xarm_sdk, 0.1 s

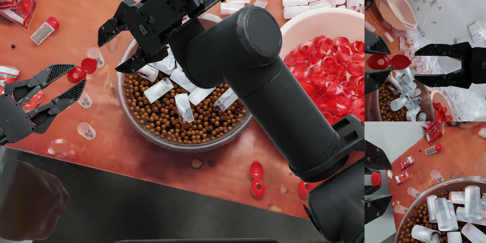R 444 140 220, 1 59 -80, -71 -56 -43, 44. L 414 218 198, 69 -68 -25, -71 -56 -43, 27. Camera 149 -2 864, 27 4 -96, 2 -100 -3
right.set_servo_cartesian([444.4, 140.0, 219.9, -152.1, 24.5, -39.2])
right.set_gripper_position(345)
left.set_servo_cartesian([413.9, 217.7, 198.3, -120.8, -60.3, -107.5])
left.set_gripper_position(212)

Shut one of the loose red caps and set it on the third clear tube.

right.set_servo_cartesian([427.5, 145.7, 202.3, -152.1, 23.7, -39.8])
right.set_gripper_position(342)
left.set_servo_cartesian([414.0, 217.8, 198.1, -120.6, -60.3, -107.7])
left.set_gripper_position(163)
